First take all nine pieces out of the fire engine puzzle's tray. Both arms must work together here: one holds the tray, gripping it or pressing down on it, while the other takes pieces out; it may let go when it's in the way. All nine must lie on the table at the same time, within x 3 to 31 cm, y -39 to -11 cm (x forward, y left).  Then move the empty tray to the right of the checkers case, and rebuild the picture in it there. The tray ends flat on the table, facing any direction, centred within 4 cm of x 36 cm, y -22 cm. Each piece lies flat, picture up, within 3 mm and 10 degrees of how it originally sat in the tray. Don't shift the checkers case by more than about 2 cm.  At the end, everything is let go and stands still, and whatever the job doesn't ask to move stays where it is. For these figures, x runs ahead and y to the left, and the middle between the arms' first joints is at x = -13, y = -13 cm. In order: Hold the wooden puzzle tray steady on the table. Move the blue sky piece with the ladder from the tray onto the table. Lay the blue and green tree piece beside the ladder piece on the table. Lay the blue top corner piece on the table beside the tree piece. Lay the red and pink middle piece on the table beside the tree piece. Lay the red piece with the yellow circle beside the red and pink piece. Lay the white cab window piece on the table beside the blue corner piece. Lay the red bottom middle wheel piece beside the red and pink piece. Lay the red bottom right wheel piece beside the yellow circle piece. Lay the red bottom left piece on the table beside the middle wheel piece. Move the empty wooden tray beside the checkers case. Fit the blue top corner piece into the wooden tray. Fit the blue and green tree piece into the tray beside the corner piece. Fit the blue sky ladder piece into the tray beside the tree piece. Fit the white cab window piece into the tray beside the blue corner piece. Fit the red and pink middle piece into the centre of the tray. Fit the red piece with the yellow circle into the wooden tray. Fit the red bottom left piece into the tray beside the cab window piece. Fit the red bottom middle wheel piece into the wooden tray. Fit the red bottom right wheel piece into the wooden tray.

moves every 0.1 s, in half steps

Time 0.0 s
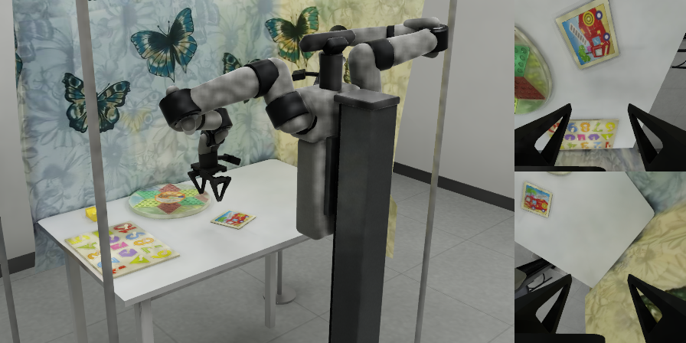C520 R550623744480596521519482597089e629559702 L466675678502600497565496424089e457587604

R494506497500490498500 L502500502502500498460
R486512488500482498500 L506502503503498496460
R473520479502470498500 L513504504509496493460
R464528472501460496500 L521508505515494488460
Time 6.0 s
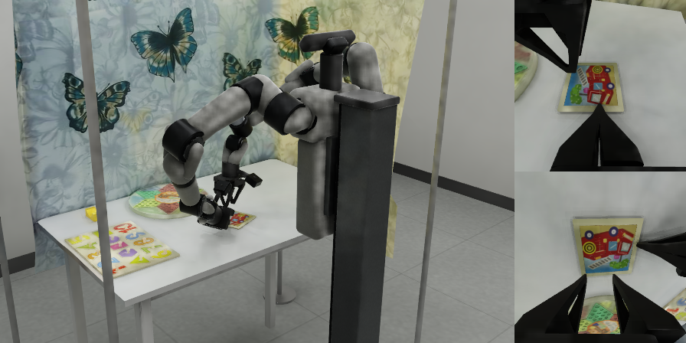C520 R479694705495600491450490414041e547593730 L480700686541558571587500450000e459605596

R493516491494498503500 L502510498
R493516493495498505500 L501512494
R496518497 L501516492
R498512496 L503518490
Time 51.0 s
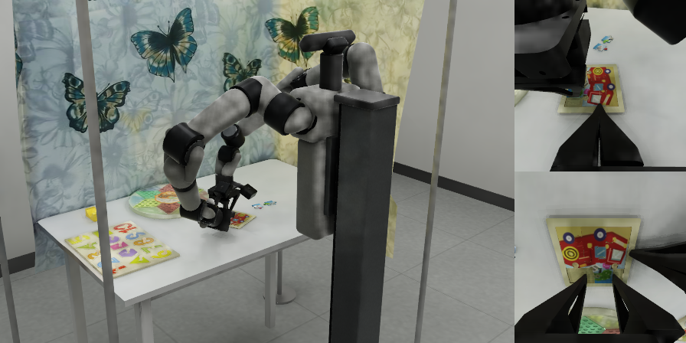C520 R476700700500600499452499412040e539597725 L480700686540553574587504450000e459607596

R498498498 L503532475488500501500
L505532475488502499500
L503532475488500501500
L503532475488500501500
R495500495502500498500 L503532475488500501500
R493500491504500498500 L505532475488500499500
R495508491 L503534475488500499500
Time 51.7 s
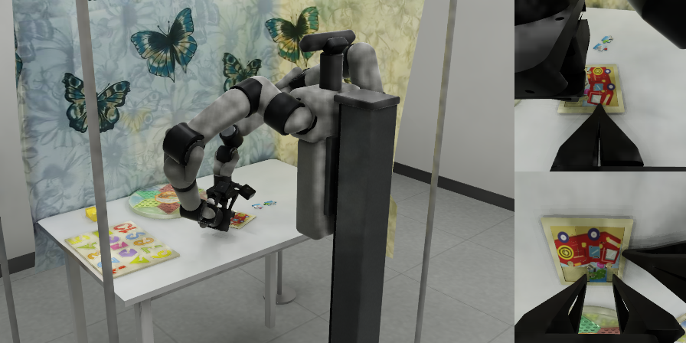C520 R474700697500600501453501412040e538597724 L480700686540553574587503450000e459607596

R500518502 L503532475488500501500
R501520510 L503532475488500501500
R503518506 L503532475488502501500
R502512504 L503532475488502501500
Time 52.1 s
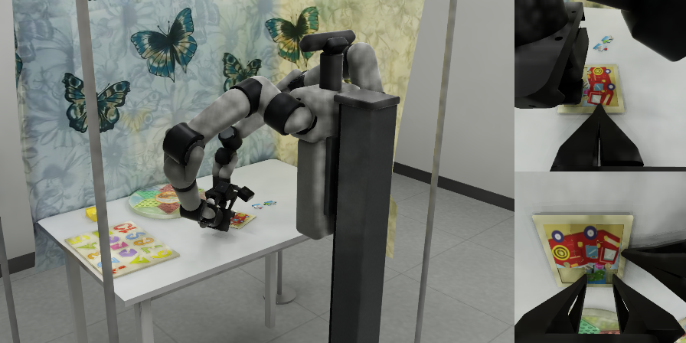C520 R474701698500600501452501412040e537598724 L480700686540553574587503450000e459607596

R504508503 L503532475488500501500
R505508505500500500482 L503532475488500501500
R505508505500500500482 L503532475488502501500
R505506505500500500491 L503532475488502501500
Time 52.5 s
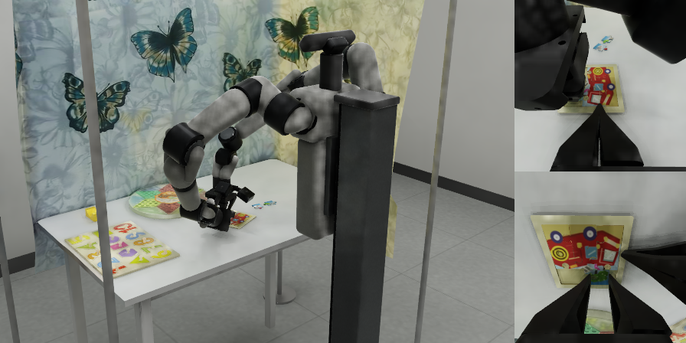C520 R474702697500600501452501412027e537599724 L480700686540553574587503450000e459607596

R505504505500500498495 L503532475488500501500
R505504505502500498495 L503532475488500501500
R503504506502502500495 L503532475488500501500
R502492504500502500505 L505534475488502501500
R502480504 L503532475488502501500
R503484506 L503532475488500501500
R503490506 L503532475488500501500
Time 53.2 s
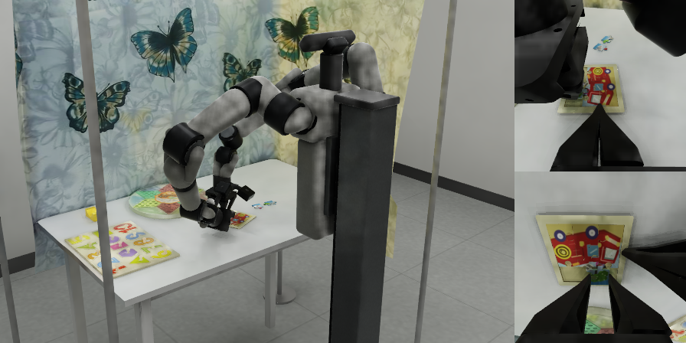C520 R474700698500600501452501412027e538598724 L480700686540553574587504450000e459607596

R502496502 L503532475488500499500
R502496500 L503532475488500499500
R502496500 L503532475488500501500
R500494500 L503532475488500501500
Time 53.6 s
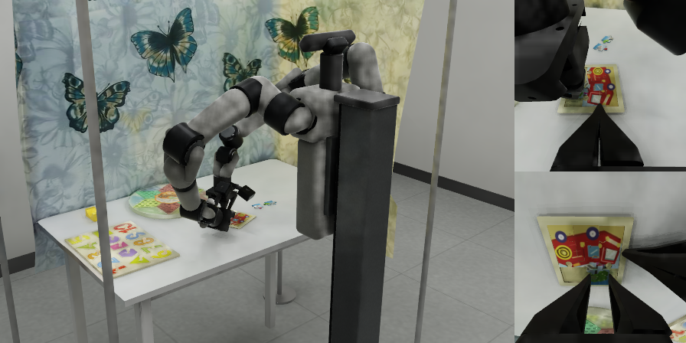C520 R474700698500600501452501412027e538598724 L480700686540553574587504450000e459607596

R500496502 L503534475488500501500
L503532475488500501500
L503532475488500501500
L505534475488500499500
L503532475488500499500
R511494511500504500500 L503532475488500501500
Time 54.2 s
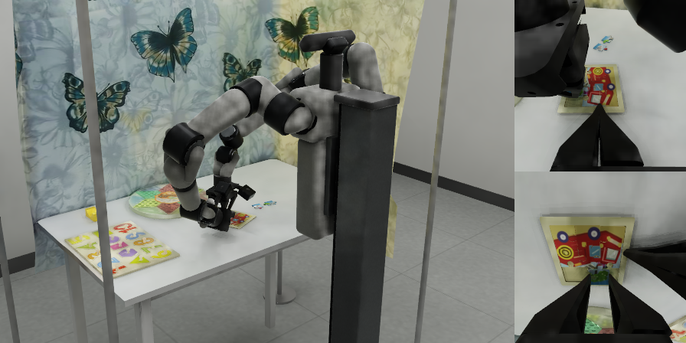C520 R475700698500600501452501412027e539597725 L480700686540553574587504450000e459607596

R525488521500508500500 L503532475488500501500
R541492541502514500500 L503532475488502501500
R555500556502518500500 L503532475488502501500
R557504553500518498500 L503532475488500501500
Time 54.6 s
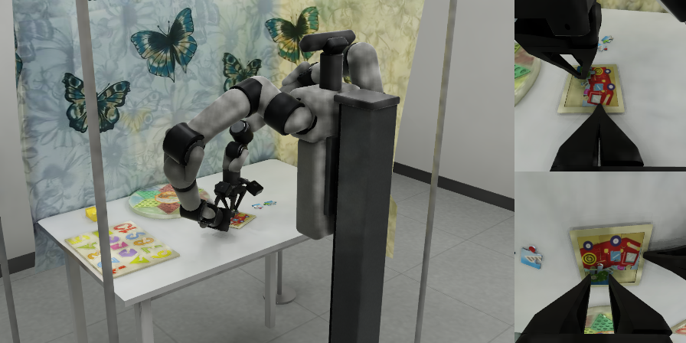C520 R483698705500600501444501417027e546593729 L480700686540553574587504450000e459607596

R553502552500518500500 L503532475488500501500
R552502548500518502500 L505532475488502501500
R554504544498516500500 L505534475488502499500
R552504548498518500500 L503532475488500501500
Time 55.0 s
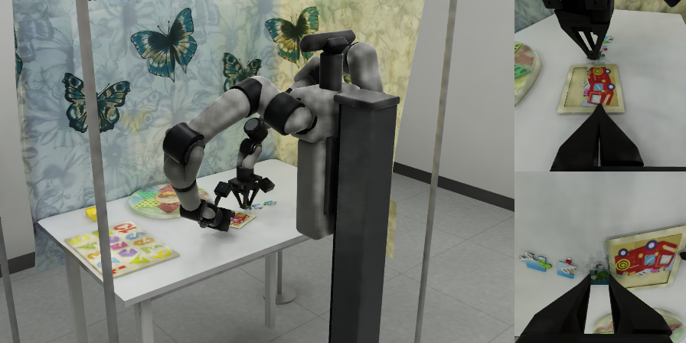C520 R493698715500600501434501425027e555589733 L480700686540553574587504450000e459607596

R552502550500520500500 L503532475488500501500
R554502546500518500500 L503532475488500501500
R554504546500518500500 L503532475488502501500
R554504548498518502500 L503532475488500501500
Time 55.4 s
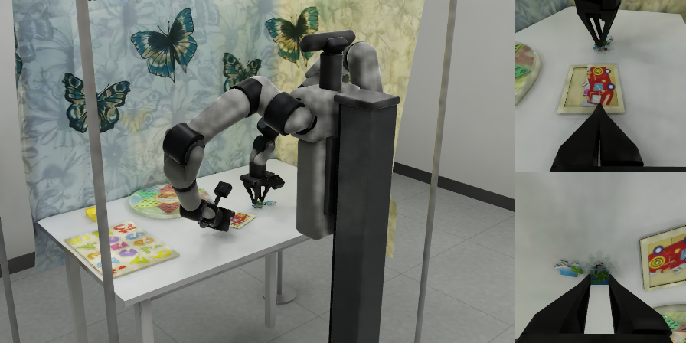C520 R503699724500600501425501433027e564586735 L480700686540553574587504450000e459607596

R552504544498516500500 L503532475488500501500
R554504548500518500500 L505532475488502499500
R552504544500518502500 L503532475488502501500
R552506542500516500500 L503532475488500501500
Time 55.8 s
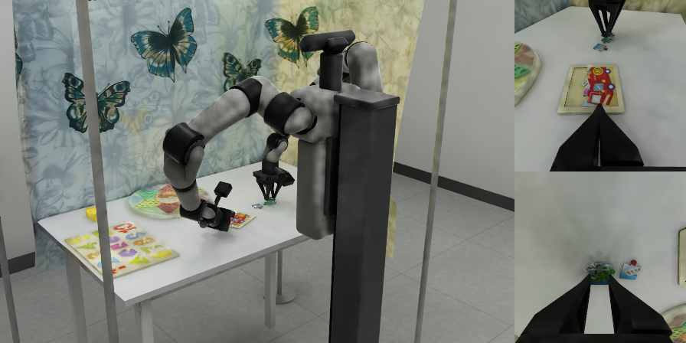C520 R514699733500600501418500443027e572584736 L480700686540553574587504450000e459607596

R531506526500510500500 L503532475488500501500
R523506521498508500500 L503532475488500501500
R525508523498508500500 L503532475488502501500
R529510527500510500500 L505532475488502499500
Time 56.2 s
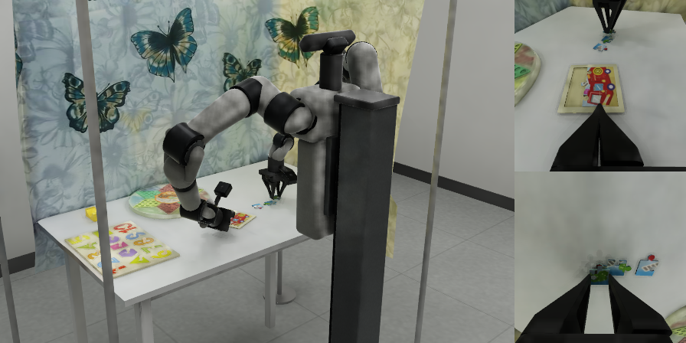C520 R518699737499600500415500448027e575583737 L480700686540553574587504450000e459607596

R529512521500508500500 L503532475488500501500
R522510513 L503532475488500501500
R513512510500504500500 L503532475488500501500
R511516509 L505532475488502499500
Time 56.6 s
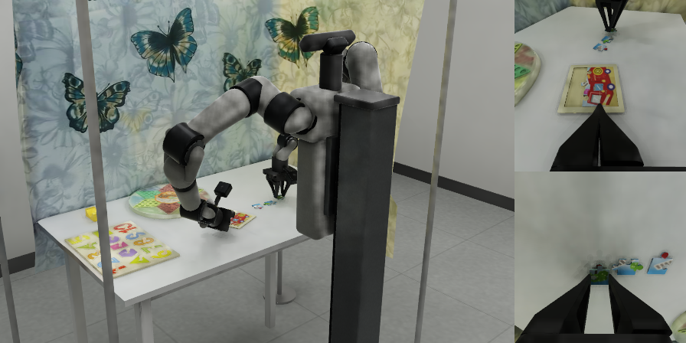C520 R520700739499600500413499450027e577583737 L480700686540553574587504450000e459607596

R509516507 L503532475488500501500
R506510503500502500514 L503532475488500501500
R502506502500502500514 L503534475488500501500
R504506501500500500510 L503532475488502501500
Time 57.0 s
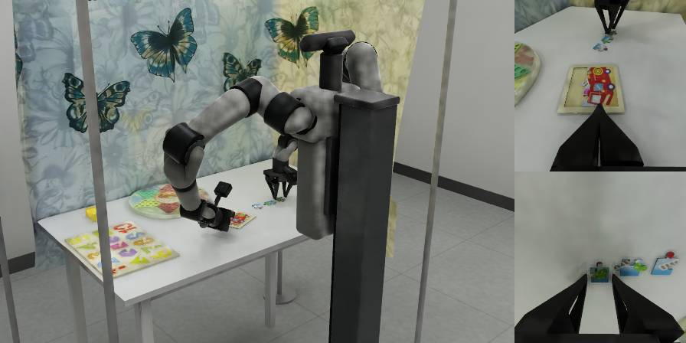C520 R521701740499600500413499451040e577584737 L480700686540553574587504450000e459607596

R504506501 L505532475488502499500
R504506501 L503532475488500501500
R504506501 L503532475488500501500
R502504500 L503532475488500501500
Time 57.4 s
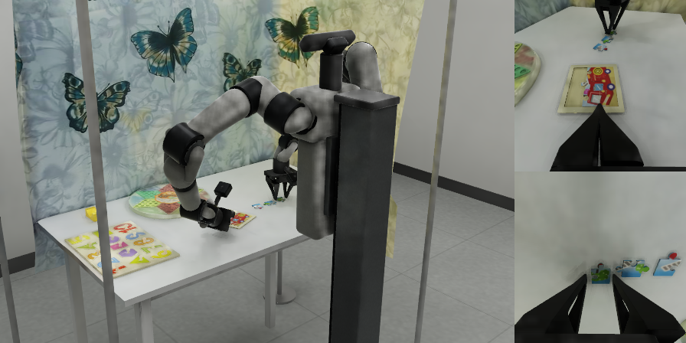C520 R521702740499600500412499452040e577584737 L480700686540553574587504450000e459607596

R500492498 L503532475488502501500
R500482500 L503532475488502501500
R500486500 L503532475488500501500
R500492500 L503532475488500501500
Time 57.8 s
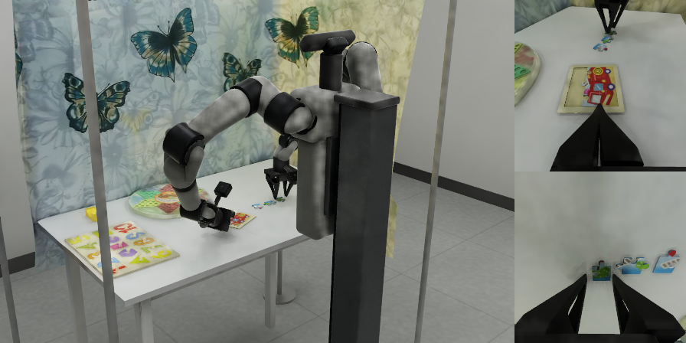C520 R521701741499600500412499452040e578583737 L480700686540553574587504450000e459607596

R501496496 L503532475488500501500
R501496496 L503532475488502501500
R501496496 L503534475488502501500
R501496496 L503532475488500501500
L503532475488500501500
L503532475488500499500
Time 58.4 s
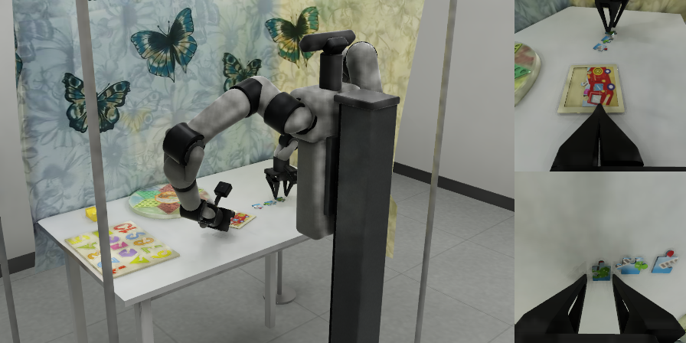C520 R521700740499600500413499452040e578583737 L480700686540553574587504450000e459607596

L503532475488500499500
L503532475488500501500
R486496486500494500500 L503532475488500501500
R474490469500488500500 L503532475488500501500
R456492451500482500460 L503532475488500499500
R443496443500478500460 L505532475488502499500
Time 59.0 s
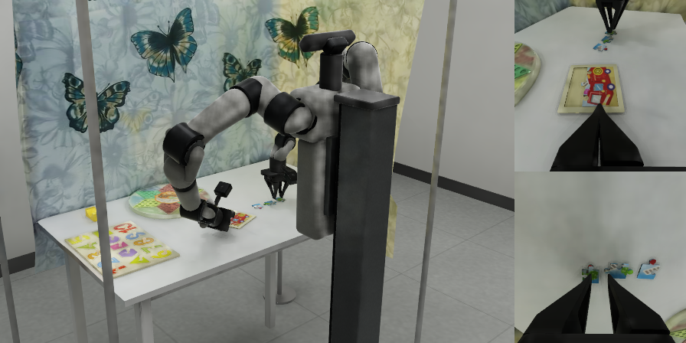C520 R518699734501600500416500445015e575583736 L480700686540553574587504450000e459607596

R441498443500478502475 L503532475488500501500
R439498443500478504495 L503532475488500501500
R440500441500478502500 L503532475488500501500
R441500443500478502500 L505532475488500499500
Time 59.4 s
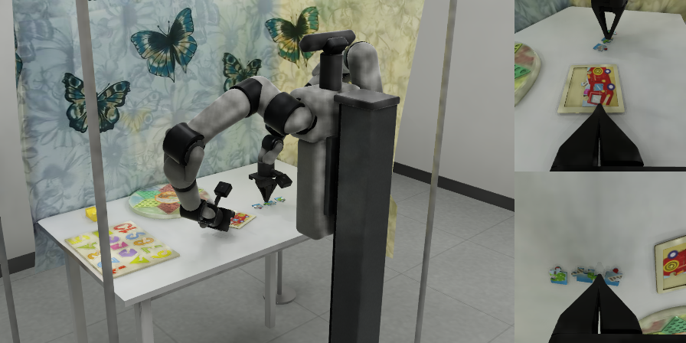C520 R507698723500600499425500434000e567585735 L480700686540553574587504450000e459607596

R440500441500478502500 L503532475488500499500
R443504443500478502500 L503532475488500501500
R441504447500480502500 L503534475488500501500
R441504447502480502500 L503534475488502501500
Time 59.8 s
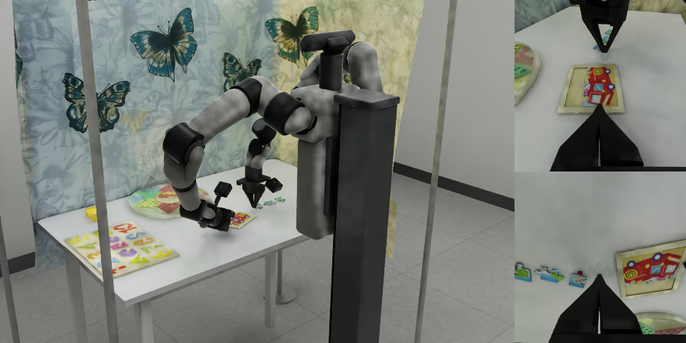C520 R497699712500600499435500424000e557588734 L480700686540553574587504450000e459607596

R443504445502478502500 L503532475488502501500
R443502443500478502500 L503532475488500501500
R441504445500480502500 L503532475488500501500
R441506445500480502500 L503532475488500501500
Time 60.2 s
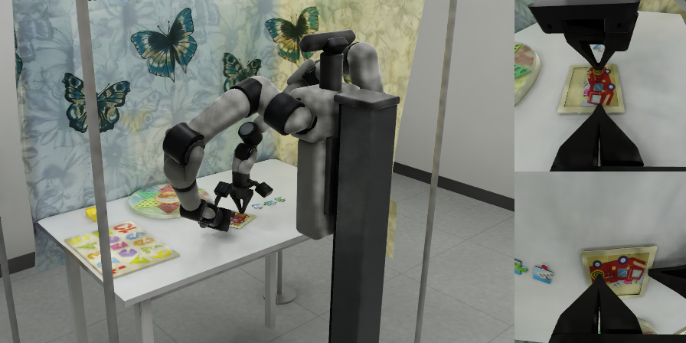C520 R488700702501600500446500416000e548592730 L480700686540553574587504450000e459607596

R459506461500486502500 L503532475488500499500
R475506477498492502500 L503532475488500499500
R485510492500494502500 L503532475488500501500
R486510498 L503532475488500501500
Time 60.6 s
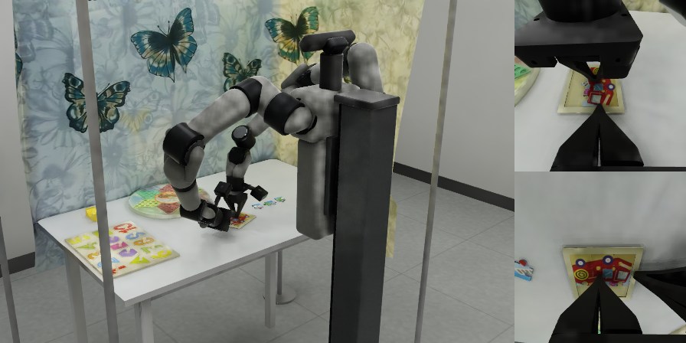C520 R484701698501600500451500413000e544594728 L480700686540553574587504450000e459607596

R489510491 L503532475488500501500
R480506500 L503532475488502501500
R471504508 L503532475488502501500
R463504513 L503534475488500501500
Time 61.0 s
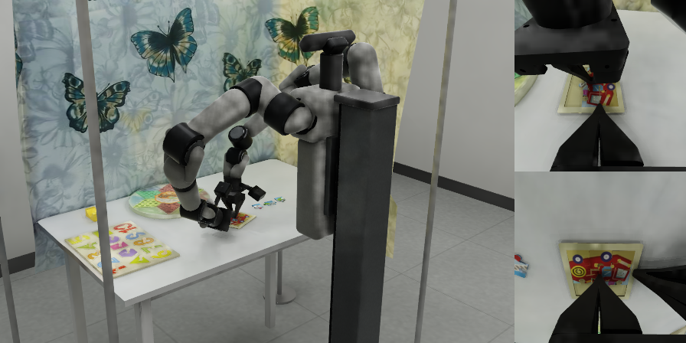C520 R483701698502600499452500412000e542595727 L480700686540553574587504450000e459607596

R462504515 L503532475488500501500
R464504515 L503532475488500499500
R467504512 L505532475488500499500
R475504509 L503532475488500501500
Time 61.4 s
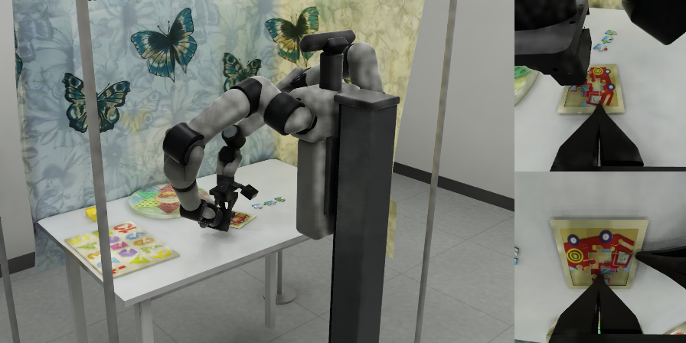C520 R477701701501600500452500412000e539597725 L480700686540553574587504450000e459607596

R485504506 L503532475488500501500
R488504503 L503532475488502501500
R496494499500502502540 L503532475488502501500
R505484493500502502540 L503532475488500501500
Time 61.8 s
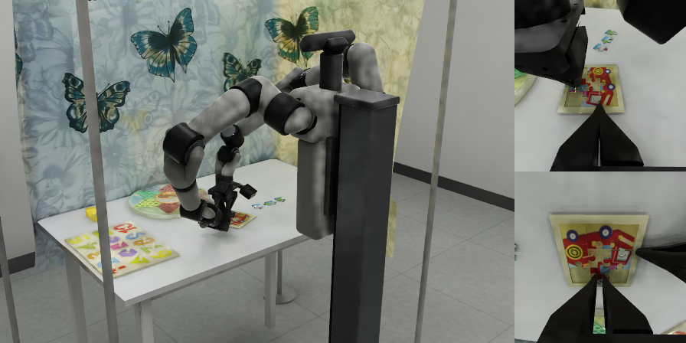C520 R476701701501600499452499412019e539597725 L480700686540553574587504450000e459607596

R503486494500500502532 L503532475488500501500
R499494504502500502512 L503532475488502501500
R497500506 L503534473488502501500
R497502506 L503532475488500501500
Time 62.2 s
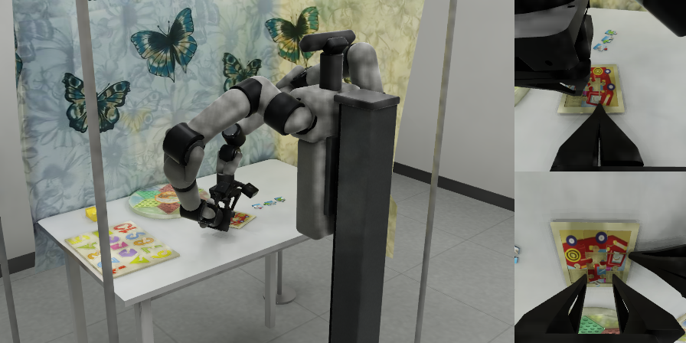C520 R477699700500600499453499412040e540596725 L480700686540553574587504450000e459607596

R497502508 L503532475488500501500
R497502506 L503532475488500501500
R499502504 L503532475488500499500
L505532475488500499500
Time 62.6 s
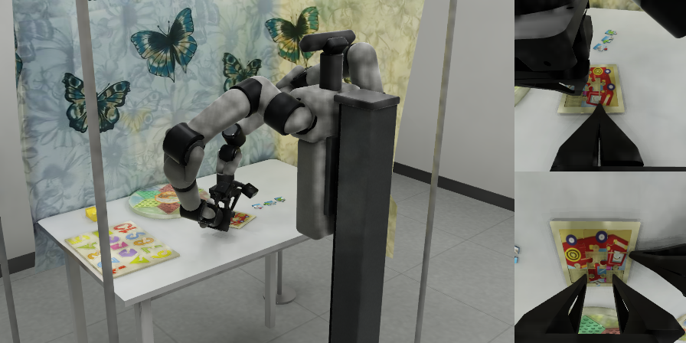C520 R476700700500600499452499412040e540596725 L480700686540553574587504450000e459607596

L503532475488500501500
R498508498 L503532475488500501500
R496516499504498498500 L503532475488500499500
R496514499 L503532475488500501500
R499510490 L503532475488500501500
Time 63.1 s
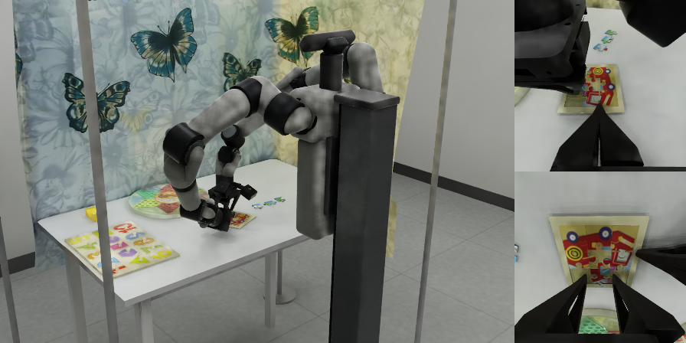C520 R476701701501600501452501413040e539597725 L480700686540553574587504450000e459607596

R499510490 L503532475488502499500
R499508494 L503532475488500499500
R499504494 L503532475488500501500
R499504494498498500482 L503532475488500501500
